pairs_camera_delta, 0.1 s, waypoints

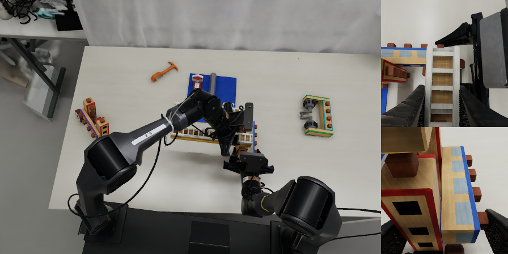R 194 88 918, 7 -61 79, 100 10 -1, 74. L 141 32 813, 49 40 78, -12 91 -40, 31. Camera 950, 2 -39 -92

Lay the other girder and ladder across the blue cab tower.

R: position x=-1 y=+0 z=-1 rotation rx=-0.3 ry=+0.1 rz=+0.0 grip=-40 | L: position x=+0 y=+0 z=+5 rotation rx=-0.3 ry=-0.8 rz=-0.4 grip=-31
